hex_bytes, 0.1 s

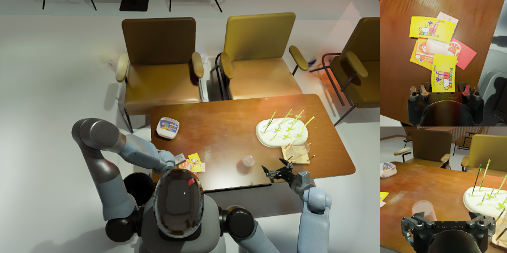R 438 1067 402, -31 58 75, 92 -1 39, 103. L -54 1203 361, 13 99 7, 44 0 -90, 69. Camera 1231, 2 87 50, 100 -2 0

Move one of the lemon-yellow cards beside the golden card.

8008008008008008000008007EF8238077F9804587
